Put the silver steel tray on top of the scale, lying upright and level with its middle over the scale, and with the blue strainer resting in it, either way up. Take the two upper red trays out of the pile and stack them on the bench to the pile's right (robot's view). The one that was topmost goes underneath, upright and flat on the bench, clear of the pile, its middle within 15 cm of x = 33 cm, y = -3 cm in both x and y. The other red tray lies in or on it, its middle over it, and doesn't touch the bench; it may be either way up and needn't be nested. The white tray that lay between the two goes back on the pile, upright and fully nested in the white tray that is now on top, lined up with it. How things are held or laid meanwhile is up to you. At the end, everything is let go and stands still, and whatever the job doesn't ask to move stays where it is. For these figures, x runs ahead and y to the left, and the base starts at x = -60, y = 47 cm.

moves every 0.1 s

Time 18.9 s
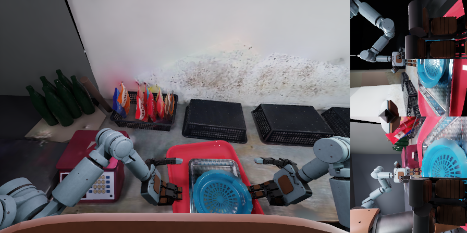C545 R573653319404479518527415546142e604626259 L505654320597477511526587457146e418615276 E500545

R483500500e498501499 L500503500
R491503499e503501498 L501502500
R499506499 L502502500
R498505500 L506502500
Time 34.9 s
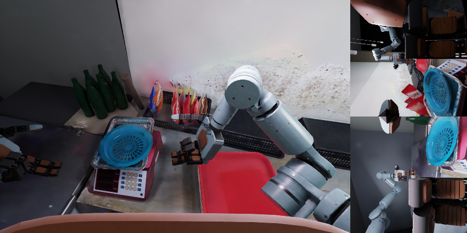C545 R498611335403479508522416549143e573589293 L396610324595477522530586460142e350598272 E500545

B494482492
B493482492
B493482493
B493482493
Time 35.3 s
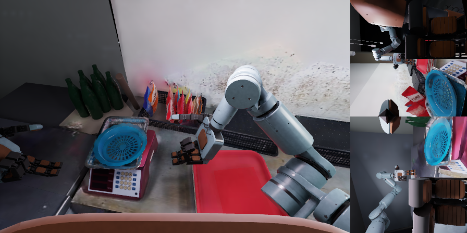C545 R498611335403479508522416549143e573589293 L396610324595477522530586460142e350598272 E500545

B493482493
B494482493
B494482492
B494482492
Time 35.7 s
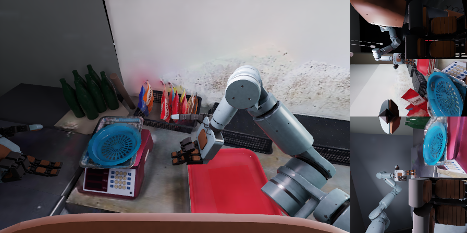C545 R498611335403479508522416549143e573589293 L396610324595477522530586460142e350598272 E500545

B493482493
B493482493
B493482493
B493482493
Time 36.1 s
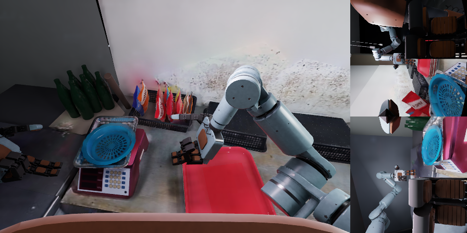C545 R498611335403479508522416549143e573589293 L396610324595477522530586460142e350598272 E500545

B493482493
B494482493
B494482492
B494482492
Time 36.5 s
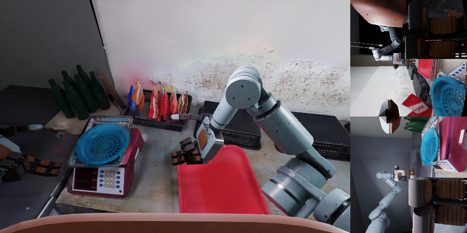C545 R498611335403479508522416549143e573589293 L396610324595477522530586460142e350598272 E500545

B493482493
B493482493
B493482493
B494482493
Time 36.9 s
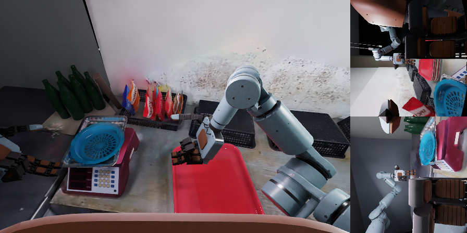C545 R498611335403479508522416549143e573589293 L396610324595477522530586460142e350598272 E500545

B494482492
B494482493
B493482493
B493482493
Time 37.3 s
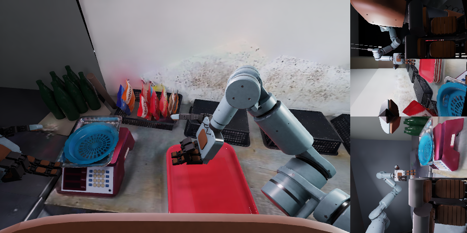C545 R498611335403479508522416549143e573589293 L396610324595477522530586460142e350598272 E500545

B493482493
B493482492
B495482494
B497482497
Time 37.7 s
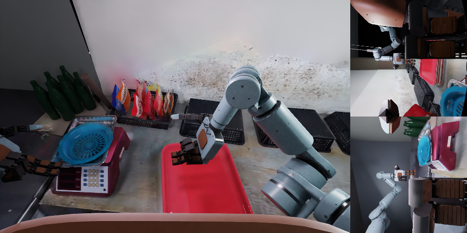C545 R498611335403479508522416549143e573589293 L396610324595477522530586460142e350598272 E500545

B499482498
B500481499
B500481500
B500481500
